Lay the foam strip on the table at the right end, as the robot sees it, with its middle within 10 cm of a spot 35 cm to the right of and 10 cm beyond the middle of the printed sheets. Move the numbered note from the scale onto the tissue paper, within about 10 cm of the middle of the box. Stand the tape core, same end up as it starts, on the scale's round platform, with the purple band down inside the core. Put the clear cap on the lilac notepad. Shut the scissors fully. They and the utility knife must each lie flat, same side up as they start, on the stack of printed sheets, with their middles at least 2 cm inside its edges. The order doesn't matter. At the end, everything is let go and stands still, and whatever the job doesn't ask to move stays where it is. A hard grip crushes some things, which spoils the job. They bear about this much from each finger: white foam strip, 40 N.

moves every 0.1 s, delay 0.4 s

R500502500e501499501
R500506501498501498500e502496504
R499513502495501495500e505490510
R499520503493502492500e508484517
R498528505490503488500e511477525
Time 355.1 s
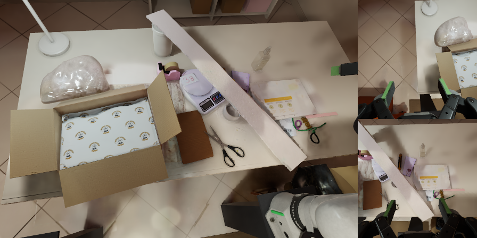C567 R618606327490586550598501518091e629564176 L353605285491587548599501516090e394563139

R497533506488504485500e513471534
R497537508487504481500e512466542
R497539510487504478500e510463550
R497538512489504475500e507461557
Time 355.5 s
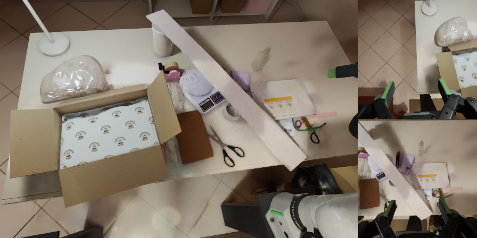C567 R618612328497589545599495516091e631561180 L353605285491587548599501516090e394563139

R497536516491504472500e503460563
R494532520495503470500e498461569
R491529525499501468500e492463574
R485526530503498468500e485466577
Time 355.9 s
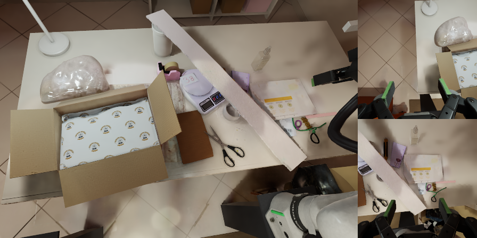C567 R617623329515592536596478515091e634554189 L353605285491587548599501516090e394563139

R478523534507495468500e477470578
R470521537511492469500e470475578
R460519539515489472500e463480576
R450519539518485475500e457486573
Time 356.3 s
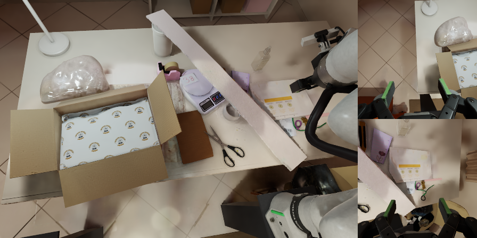C567 R614635334545582536583447516091e634544209 L353605285491587548599501516090e394563139

R441519537520482478500e452491568
R433521533521479482500e449497563
R426522529521477486500e446502557
R422524523520476490500e445506550
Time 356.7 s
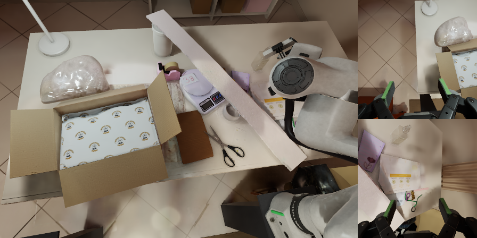C567 R605641342558563551565426517091e627538226 L353605285491587548599501516090e394563139

R421525516518475494500e446509543
R423526510516476497500e448512536
R428525504513477499500e453513530
R435523500511479500500e458513524
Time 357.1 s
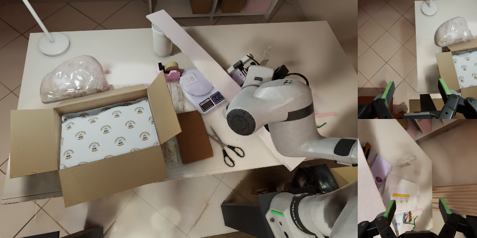C567 R584648349550542576549414515091e615537241 L353605285491587548599501516090e394563139

R444520498509482501500e464512518
R456515498507486501500e470511513
R471509501506491501500e479508510
R484503504504496501500e487506506
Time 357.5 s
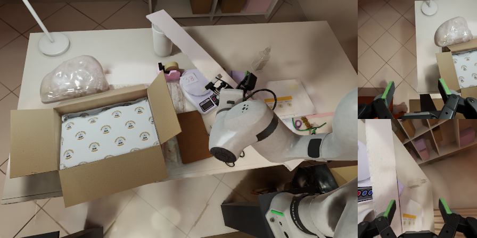C567 R563656350529531591543411516091e602540250 L353605285491587548599501516090e394563139

R492499506504498501500
R495496506503499501500
R496496506503499500500
R497496505
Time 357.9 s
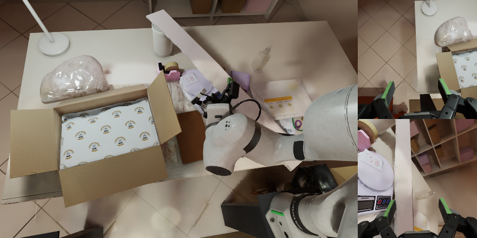C567 R552661348518527595542411518091e595542253 L353605285491587548599501516090e394563139

R497496505
R498497504
R498499503
hold
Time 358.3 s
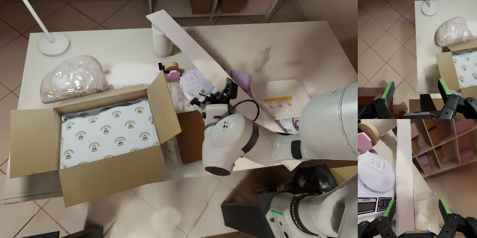C567 R551661348517526595542411517091e595542254 L353605285491587548599501516090e394563139

hold
hold
hold
hold
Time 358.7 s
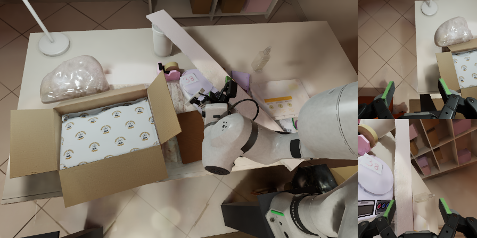C567 R551660349517525595542411516091e594543254 L353605285491587548599501516090e394563139

hold
R504511498500500500475
R508523496500500500475
R512537495500500500479
R515546494499500500489
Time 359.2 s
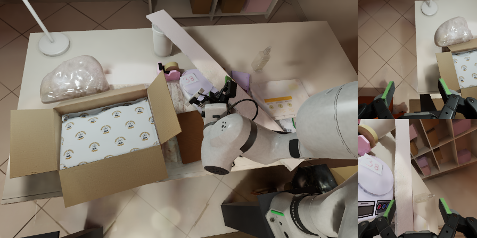C567 R551660349517525595542411516091e593543254 L353605285491587548599501516090e394563139

R514544495
R513538504
R510529512
R507521515
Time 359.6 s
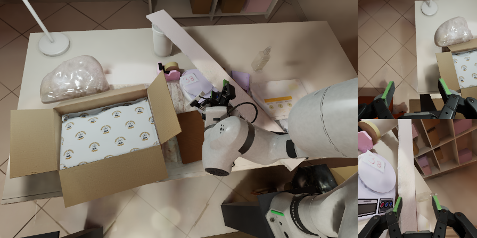C567 R553668348517525595543411516066e589545257 L353605285491587548599501516090e394563139

R505514518
R504510518
R504508517
R505507515
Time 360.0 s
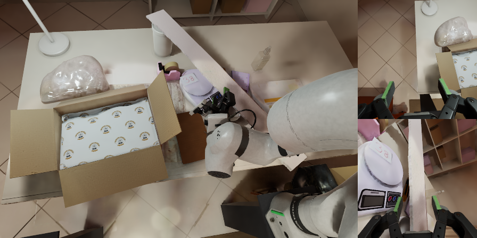C567 R556678350516525595542411516066e583550262 L353605285491587548599501516090e394563139

R504506510
R504506509
R503507508
R503507509
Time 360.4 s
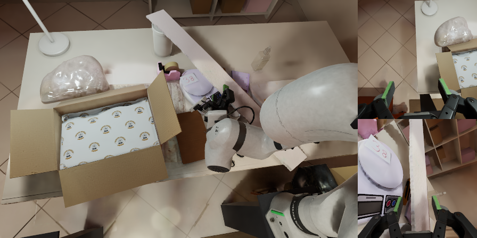C567 R557680355516524596542410515066e581553265 L353605285491587548599501516090e394563139

R504508509
R503507507
R503507504497501500500
R502506502497501500500
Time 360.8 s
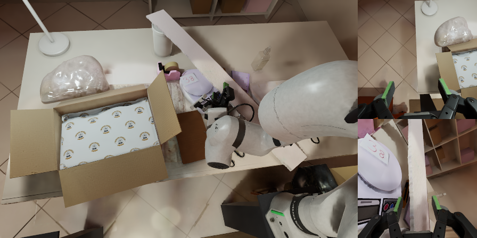C567 R558680357516523596542410514066e580553266 L353605285491587548599501516090e394563139

R502506501497501500500
R502506500497501501500
R502505500497501501500
R502505500497501501500
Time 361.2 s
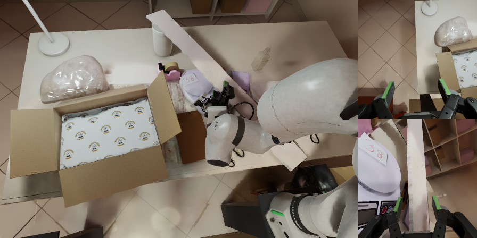C567 R558680359516522596542410514066e580554267 L353605285491587548599501516090e394563139

R501504500
R500502499
hold
R499500498
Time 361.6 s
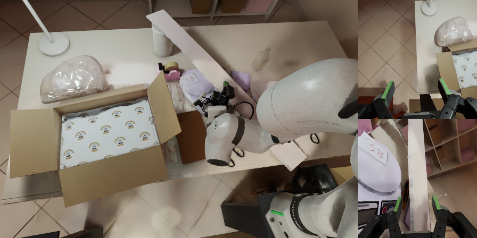C567 R558681359517524596542410515066e580554268 L353605285491587548599501516090e394563139

hold
hold
hold
hold
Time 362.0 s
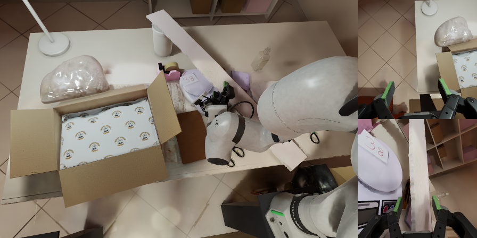C567 R558682359517525595543411516066e580554268 L353605285491587548599501516090e394563139

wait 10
R502493499500500499486
R503487499500500499486
R505481499500500500471
R507476498500500500481
R507476497499500500464
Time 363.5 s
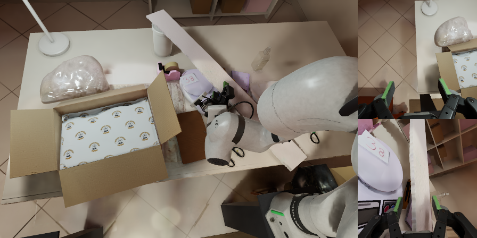C567 R558682359517525595542411516058e581553268 L353605285491587548599501516090e394563139

R507478497499500500474
R506484497499500500468
R505490498500500501477
R504496498500500501487
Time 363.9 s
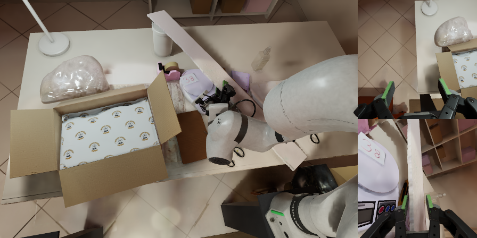C567 R559677359517525595542410516033e584551266 L353605285491587548599501516090e394563139

R503499499499500500495
R502500500499500500495
R501499500500500500495
R501498501
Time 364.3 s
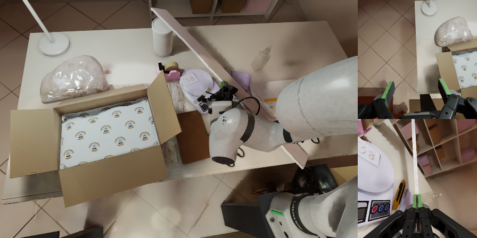C567 R560673358517525595542411516005e587549264 L353605285491587548599501516090e394563139

hold
hold
hold
R499486499
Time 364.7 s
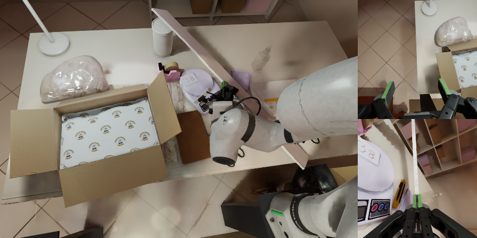C567 R560673358517525595542411516005e587548264 L353605285491587548599501516090e394563139

R498472499
R498453499
R500437498
R502434497
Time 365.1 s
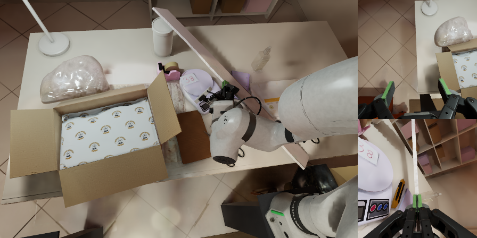C567 R561673359517525595542411516005e589547262 L353605285491587548599501516090e394563139

R504437495
R506458494
R506478494
R506494496
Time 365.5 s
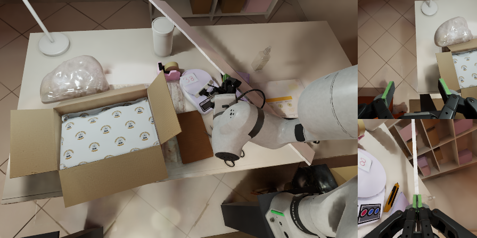C567 R559658360516524596541410516005e597543256 L353605285491587548599501516090e394563139

R505502498
R504504500
R503504501
R502503501
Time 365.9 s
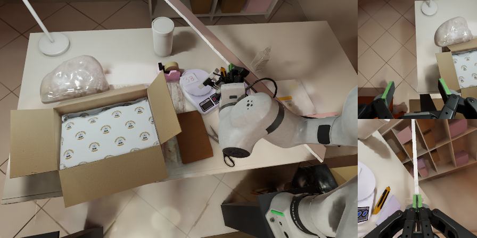C567 R559647358515524596542411516005e607539249 L353605285491587548599501516090e394563139

R501502501
R500502502
R499501502
R499501502
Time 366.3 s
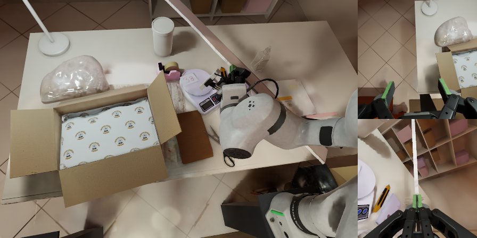C567 R560647358516525596542411516005e608538248 L353605285491587548599501516090e394563139

R499501502
R498500502
R498500502
R499499502
hold
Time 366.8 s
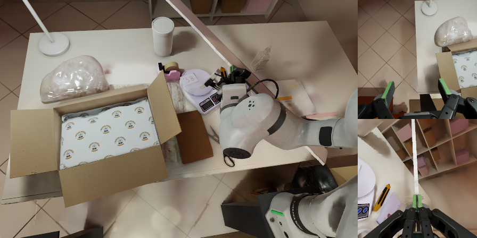C567 R561648358517525595542411516005e607539248 L353605285491587548599501516090e394563139

hold
hold
hold
hold
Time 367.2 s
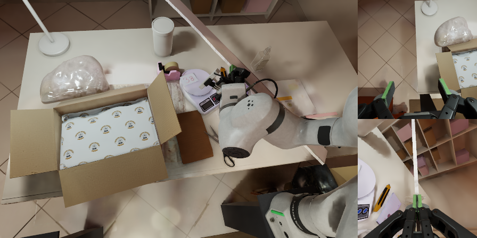C567 R560648358517525595542411516005e607539249 L353605285491587548599501516090e394563139

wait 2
R515499504499502500495
R529499508498504500495
R534500509498505500495
R540500510497505501495
R542499509496504501495
R545499509496503501495
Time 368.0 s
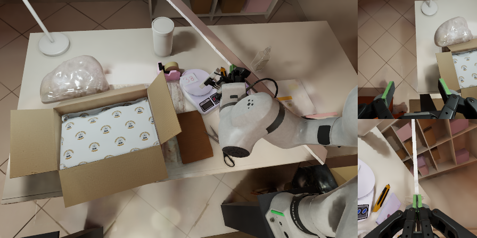C567 R563648360519525595542411515005e607539249 L353605285491587548599501516090e394563139

R535498505496501501495
R536498505496501502495
R537498505496501502495
R542498507496501502495
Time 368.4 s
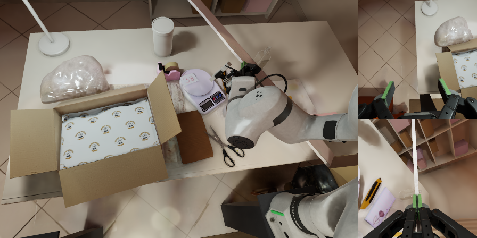C567 R575648364527526593543411513005e609539250 L353605285491587548599501516090e394563139

R534498504496500502495
R535498504496501502495
R536498504496501502495
R540499506495502501495
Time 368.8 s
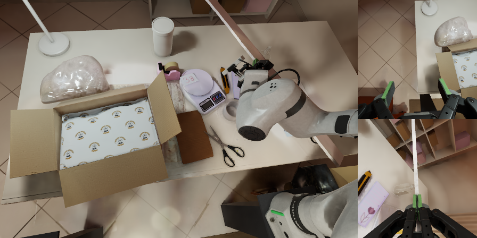C567 R589648368532529590544411513005e613538249 L353605285491587548599501516090e394563139

R532499504496501501495
R533499506496501502495
R534499508496501502495
R539499511496501502495
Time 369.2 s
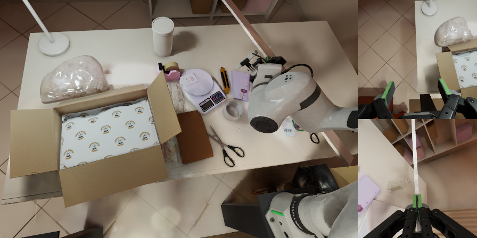C567 R599648371536531588545411513005e616538249 L353605285491587548599501516090e394563139

R531498509496500502495
R532499509496501502495
R533499510496501502495
R538500512496502502495
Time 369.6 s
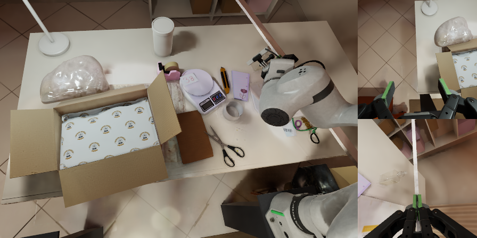C567 R611648373541533585545412513005e618538249 L353605285491587548599501516090e394563139

R531501510496501502495
R532503511496501502495
R534504512496501501495
R539505514495502501495
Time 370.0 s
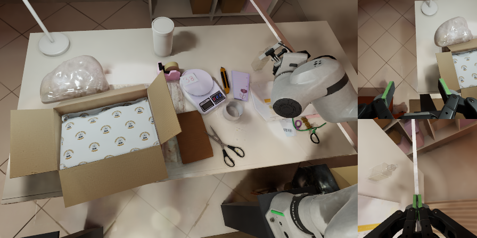C567 R623647377545535582546412512005e620538250 L353605285491587548599501516090e394563139

R531506512495501501495
R532507513495501501495
R533509514496501501495
R539510516496502501495
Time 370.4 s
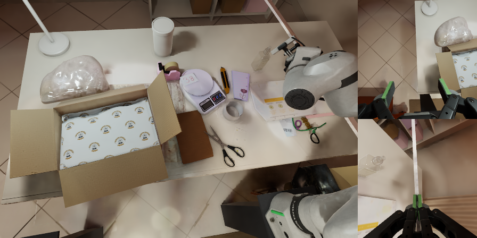C567 R635647379549537579548413512005e621538251 L353605285491587548599501516090e394563139

R531510513496501502495
R532512514496501502495
R534514515496502502495
R539515516496502502495
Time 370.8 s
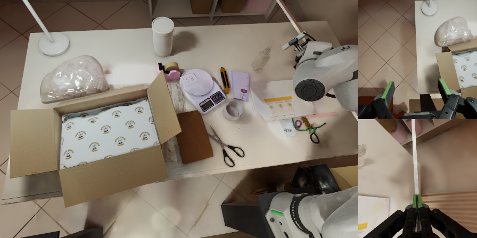C567 R646647382553539575548413512005e621539255 L353605285491587548599501516090e394563139

R531514513496501502495
R532517514497500502495
R533519515
R537522516499500503495
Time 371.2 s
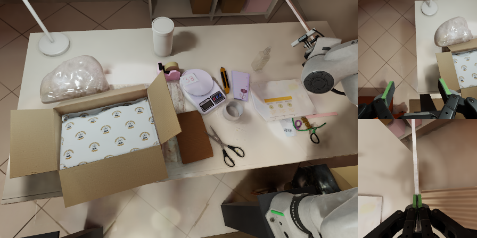C567 R657649386557542571549413512005e620540260 L353605285491587548599501516090e394563139

R531520513499500503495
R531522513498500503495
R531524514498499503495
R536527515499500503495
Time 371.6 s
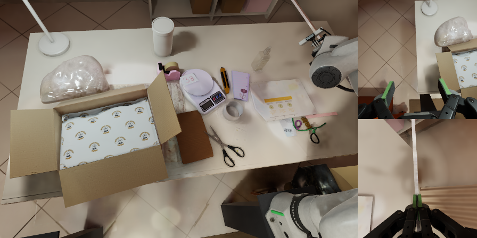C567 R668653389558543569548413513005e619543268 L353605285491587548599501516090e394563139

R529523512499500503495
R529526513499500503495
R529527514499499503495
R533530515498499503495
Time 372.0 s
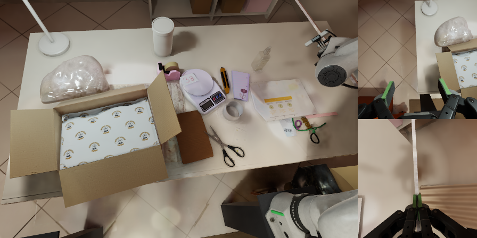C567 R680659393560543567548413512005e619548277 L353605285491587548599501516090e394563139

R527526512498499504495
R529527513498500504495
R530527514499500504495
R534529515499500503495
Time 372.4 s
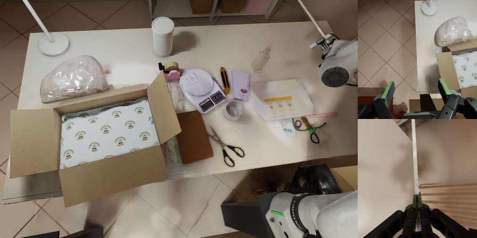C567 R690665395561543566548413512005e620553286 L353605285491587548599501516090e394563139

R527525512498499503495
R528527512498500503495
R529528513498500504495
R531529514498500504495e523529521
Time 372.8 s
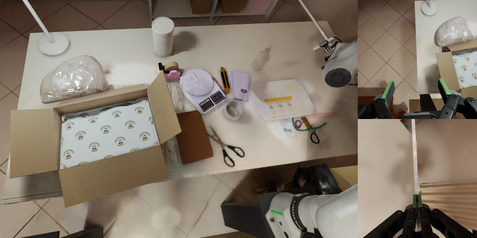C567 R698671398562544565549413512005e623559292 L353605285491587548599501516090e394563139

R527525512498499503495
R520527509499499503495
R512526507499499503495
R506525506499498503495
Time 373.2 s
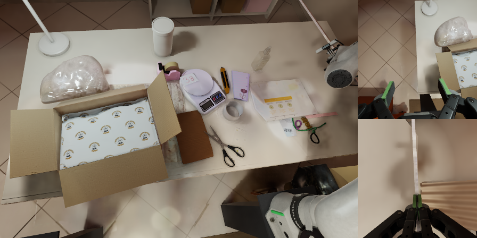C567 R707678401563545564549414512005e627566298 L353605285491587548599501516090e394563139

R503522506499498503495
R503518505
R503513504
R503510502e510506502
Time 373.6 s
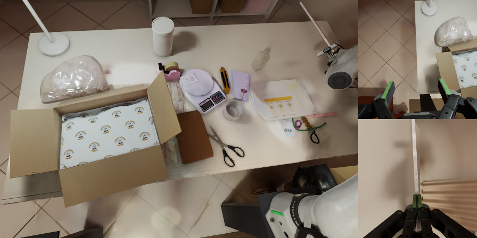C567 R713686402563546563550414512005e632572303 L353605285491587548599501516090e394563139

R502509502e510504501
R502508501
R503508501
R502507502
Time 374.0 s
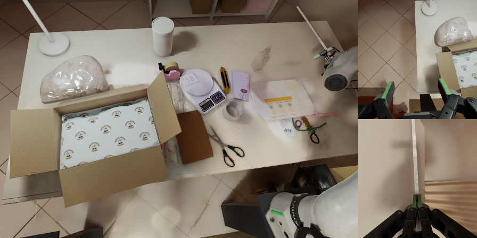C567 R713691403562547563551415513005e633576305 L353605285491587548599501516090e394563139

R501505502
R500503502
hold
hold
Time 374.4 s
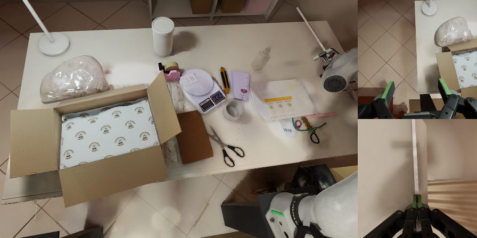C567 R713694403562547563552416512005e635577305 L353605285491587548599501516090e394563139

hold
hold
hold
hold
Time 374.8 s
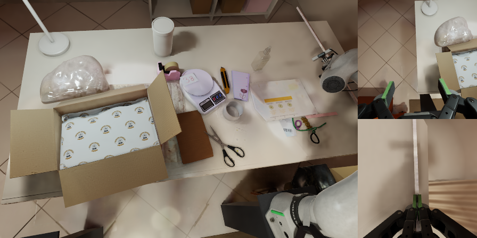C567 R713695404562547563552415513005e635578305 L353605285491587548599501516090e394563139

hold
hold
hold
hold
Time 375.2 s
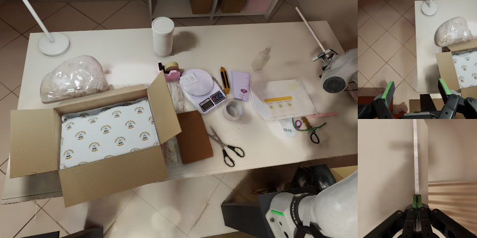C567 R713695404561547563551415514005e635578305 L353605285491587548599501516090e394563139

hold
R500500499500500500523
R500500499500500500523
R500500499500500500521
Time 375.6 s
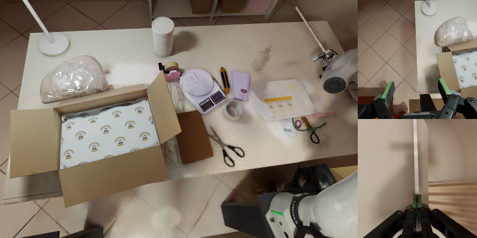C567 R713695404561547564551415514005e635578305 L353605285491587548599501516090e394563139

R500500499500500500512
hold
hold
hold
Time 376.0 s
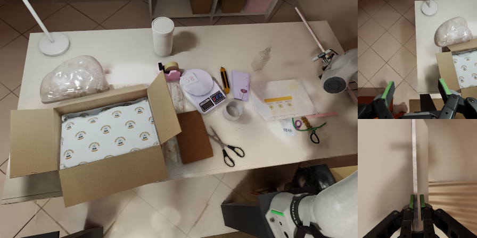C567 R713695404561547564551415514025e635578305 L353605285491587548599501516090e394563139

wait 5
R490504497
R479508494
R466503491
R457495489
R460488489
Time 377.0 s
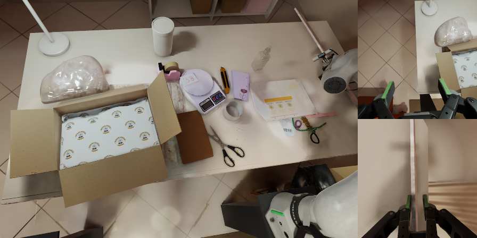C567 R713695404561548564552416514028e634578306 L353605285491587548599501516090e394563139

R460477487501505501538
R463469485501508502538
R462464484500509503534
R473470485499507501525
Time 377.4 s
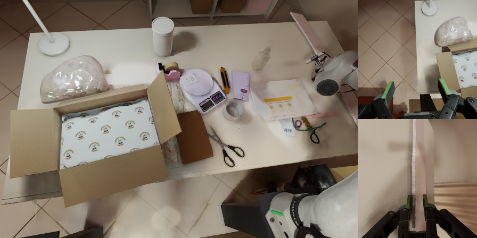C567 R703698403559549565553416515028e631576305 L353605285491587548599501516090e394563139

R465466483499510505516
R458461481498514508506
R446455480498516511500
R437449481498516513500
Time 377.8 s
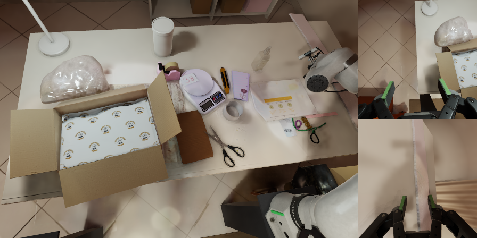C567 R690691402561550561557419509063e624569301 L353605285491587548599501516090e394563139

R441454480498515513500
R449460478497513512500
R458466477497513510500
R473477479497510506500
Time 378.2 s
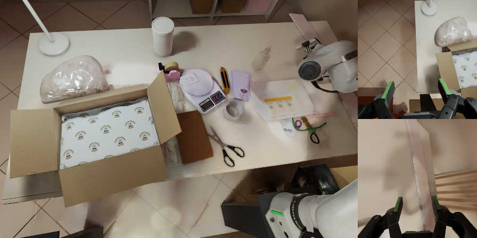C567 R677682401565555553565424499066e619562295 L353605285491587548599501516090e394563139

R471481480497510506500
R467483481497510507500
R460482482496511508500
R468484484496509506500
